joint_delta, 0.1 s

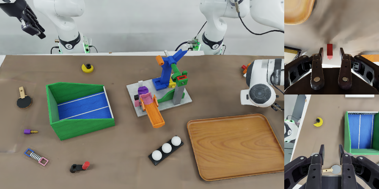R joints -12 -32 0 -124 18 84 -116, 350 -394 340, -11 32 -94, 95 30 0, 30. L joints -17 17 14 -122 34 110 39, 448 586 25, -41 57 -72, -83 -56 2, 39. Camera 1030 -45 896, -58 3 -82, 2 100 2

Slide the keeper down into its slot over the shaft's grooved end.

R500500500500500500500499 L498499505485527517487501
